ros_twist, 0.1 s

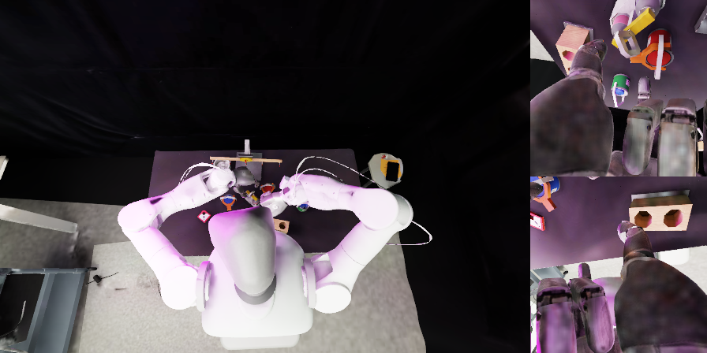R 298 -42 237, 29 29 -91, 46 -88 -14, 62, tips -49 -63 196, -46 -139 201, -24 -81 96, -2 -80 90, 17 -88 80. L 403 35 163, -13 -11 -98, 69 -72 -1, 57, tips -48 65 189, -48 138 195, -24 86 93, -4 87 86, 15 92 76. Camera 41 -14 1267, 36 -2 -93, -3 -100 2

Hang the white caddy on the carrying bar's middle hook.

right_twist: {linear: {x: 0.000, y: 0.000, z: 0.000}, angular: {x: 0.00, y: 0.02, z: -0.03}}
right_gripper: {position: 0.064}
right_thumb: {thumb_x: 0.000, thumb_y: 0.000, thumb_z: 0.000}
right_index: {index_x: 0.000, index_y: 0.000, index_z: 0.000}
right_middle: {middle_x: 0.000, middle_y: 0.000, middle_z: 0.000}
right_ring: {ring_x: 0.000, ring_y: 0.000, ring_z: 0.000}
right_little: {little_x: 0.000, little_y: 0.000, little_z: 0.000}
left_twist: {linear: {x: 0.000, y: 0.000, z: 0.000}, angular: {x: -0.02, y: 0.00, z: 0.00}}
left_gripper: {position: 0.060}
left_thumb: {thumb_x: 0.000, thumb_y: 0.000, thumb_z: 0.000}
left_index: {index_x: 0.000, index_y: 0.000, index_z: 0.000}
left_middle: {middle_x: 0.000, middle_y: 0.000, middle_z: 0.000}
left_ring: {ring_x: 0.000, ring_y: 0.000, ring_z: 0.000}
left_little: {little_x: 0.000, little_y: 0.000, little_z: 0.000}
